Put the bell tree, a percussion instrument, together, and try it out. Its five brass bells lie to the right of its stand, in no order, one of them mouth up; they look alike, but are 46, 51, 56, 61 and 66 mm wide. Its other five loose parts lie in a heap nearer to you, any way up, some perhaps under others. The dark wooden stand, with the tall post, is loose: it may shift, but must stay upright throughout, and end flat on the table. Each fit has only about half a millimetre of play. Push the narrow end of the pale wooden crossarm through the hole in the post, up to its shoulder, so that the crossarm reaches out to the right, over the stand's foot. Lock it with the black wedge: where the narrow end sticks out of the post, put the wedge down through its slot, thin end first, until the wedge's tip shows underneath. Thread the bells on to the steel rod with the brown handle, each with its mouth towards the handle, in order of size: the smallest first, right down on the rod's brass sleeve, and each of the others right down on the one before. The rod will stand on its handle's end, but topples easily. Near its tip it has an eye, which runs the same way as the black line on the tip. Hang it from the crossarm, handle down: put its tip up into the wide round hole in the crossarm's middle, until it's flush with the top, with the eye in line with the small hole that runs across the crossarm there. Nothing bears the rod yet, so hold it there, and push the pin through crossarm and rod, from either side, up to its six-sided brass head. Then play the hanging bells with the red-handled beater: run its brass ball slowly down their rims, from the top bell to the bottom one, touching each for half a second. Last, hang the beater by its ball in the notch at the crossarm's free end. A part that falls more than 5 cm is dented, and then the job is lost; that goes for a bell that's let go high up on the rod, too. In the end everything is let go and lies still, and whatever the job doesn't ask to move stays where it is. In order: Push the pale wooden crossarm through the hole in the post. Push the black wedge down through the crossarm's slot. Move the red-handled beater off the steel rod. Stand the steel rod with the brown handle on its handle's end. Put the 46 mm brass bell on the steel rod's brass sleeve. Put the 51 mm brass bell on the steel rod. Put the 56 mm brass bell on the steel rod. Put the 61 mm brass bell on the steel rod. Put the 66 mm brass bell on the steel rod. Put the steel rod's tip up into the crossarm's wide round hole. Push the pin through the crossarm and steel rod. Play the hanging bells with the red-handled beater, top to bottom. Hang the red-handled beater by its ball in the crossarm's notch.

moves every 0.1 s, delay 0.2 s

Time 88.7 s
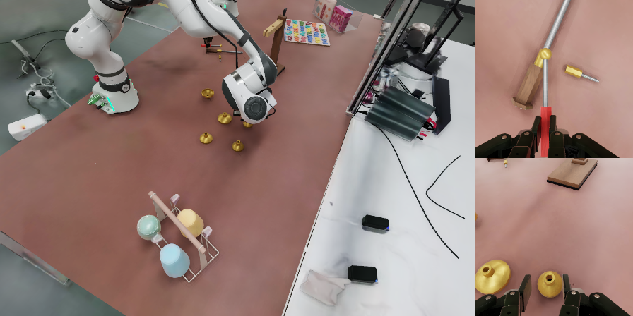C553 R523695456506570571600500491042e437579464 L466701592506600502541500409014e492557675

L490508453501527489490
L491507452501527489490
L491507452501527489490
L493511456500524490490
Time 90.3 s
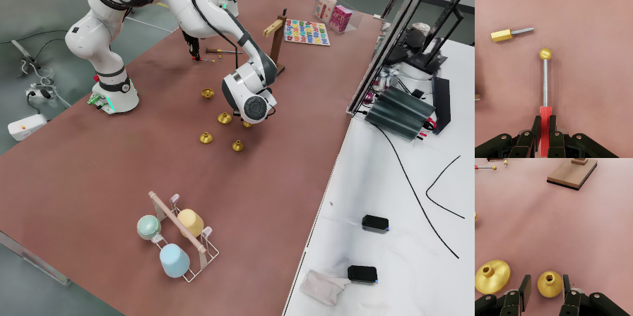C553 R523695456506570571600500491042e437579464 L456713579521598503491505400014e485571658

L506505476495502497490
L506504477495502497490
L506503477495502497490
L506503477495502497490
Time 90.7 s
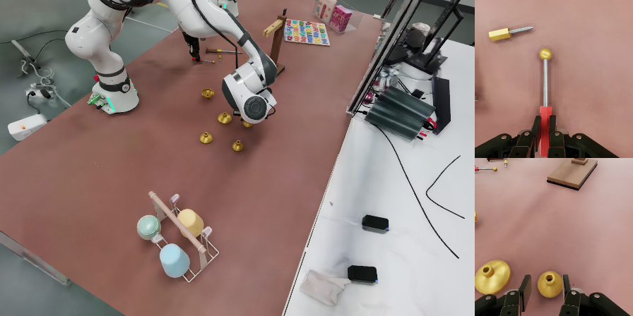C553 R523695456506570571600500491042e437579464 L456714579521598503491505401014e485572658

L505503480496501497490
L502503486497500498490
L500502493
L499501498
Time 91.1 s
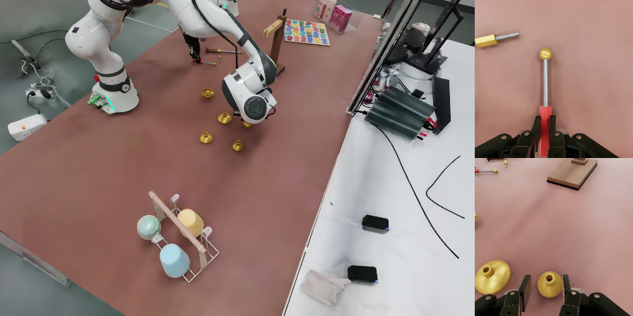C553 R523695456506570571600500491042e437579464 L458715574523597499489501401014e485573657

hold
L501499502
L501499502
L501499502
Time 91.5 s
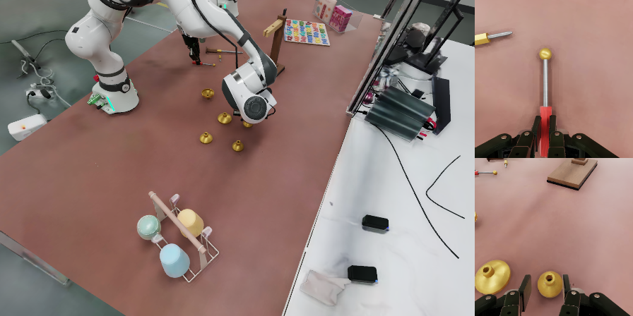C553 R523695456506570571600500491042e437579464 L457715573524597498490500401014e484574656

L501499502
L501499502
L501499502
L501499502
L501499502
L501499502501500500522
L501499502501500500522
L501499502501500500522
L501499502501500500511
L501499502
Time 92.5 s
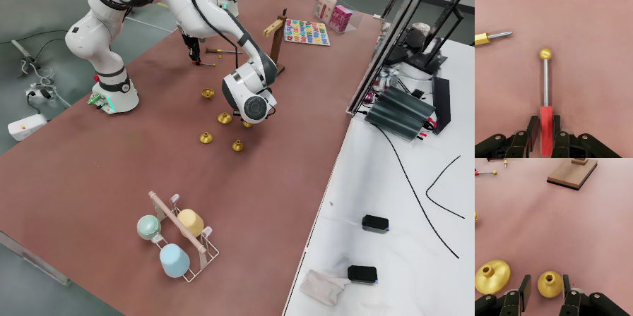C553 R523695456506570571600500491042e437579464 L457715573524597498490500401036e484574656

L501499502
L501499502
L501499502
L500499502
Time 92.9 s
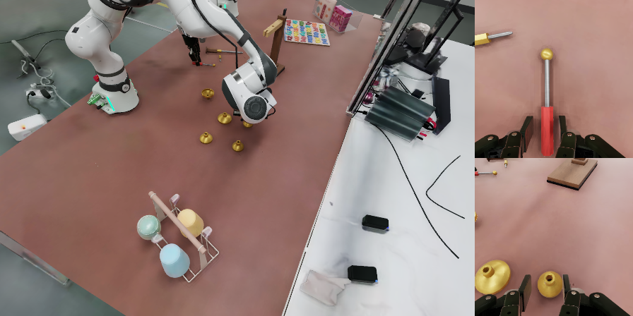C553 R523695456506570571600500491042e437579464 L458715573524597498490500401036e484574656

L500499501
L499499501
L499491501
L499484501
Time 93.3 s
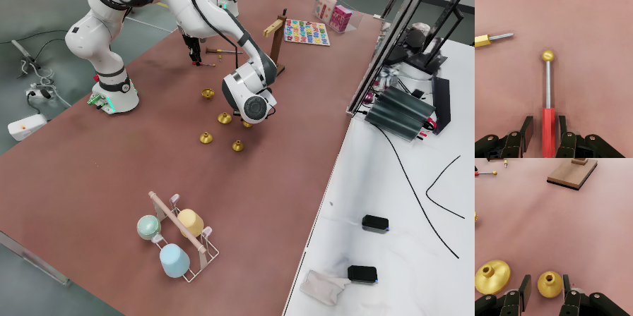C553 R523695456506570571600500491042e437579464 L458715573524597498490501401036e484574656

L500473504500500502500
L501465507500499504500
L508468521500497511521
L515475534500496517521
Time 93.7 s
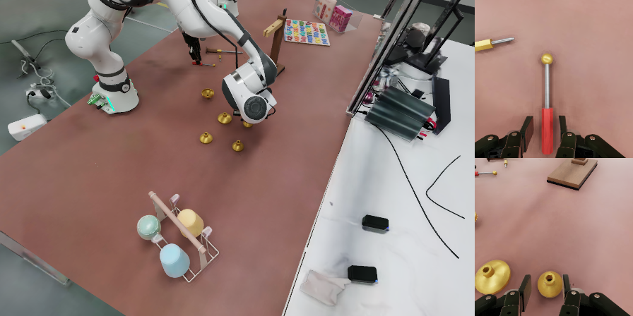C553 R523695456506570571600500491042e437579464 L458710572524597498490500401036e486571659

L514485531500497515521
L518491536499496517507
L516493539499495520500
L510495533499496518500
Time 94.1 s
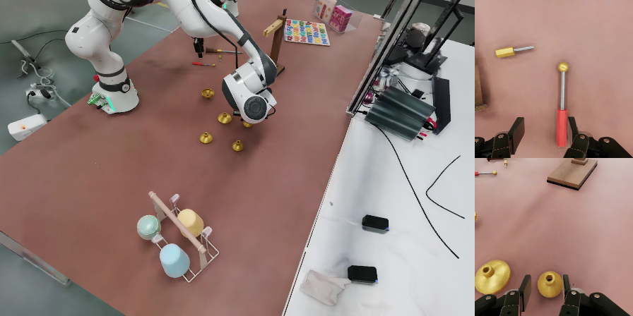C553 R523695456506570571600500491042e437579464 L463704580510599499494500400057e492564666

L515493535498496519500
L516491535498495519500
L513491529498496517500
L515491527498495515500
